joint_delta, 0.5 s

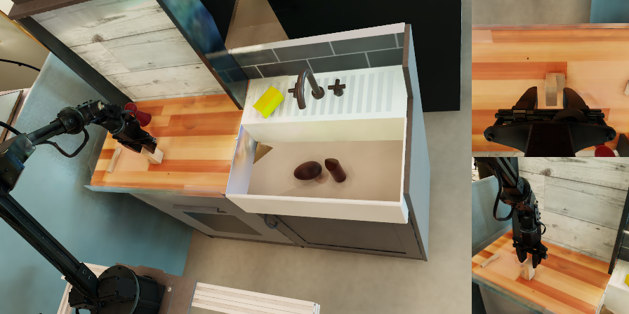R joints 21 26 16 1 46 19, 313 125 153, 2 0 -100, -3 100 0, 35. Camera 21 -500 792, 34 49 -80, 23 -87 -43

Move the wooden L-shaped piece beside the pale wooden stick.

R500532502500471498486
